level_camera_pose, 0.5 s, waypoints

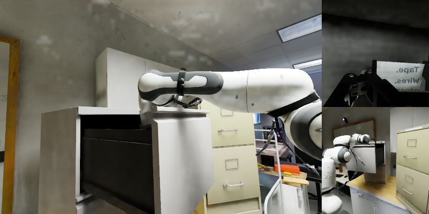R -7 188 464, 13 93 -35, -52 -24 -82, 69. Camera 73, 0 -8 100, 100 4 0
R498547366513593465448476418069

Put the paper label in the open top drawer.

R499554367509592462445473421029
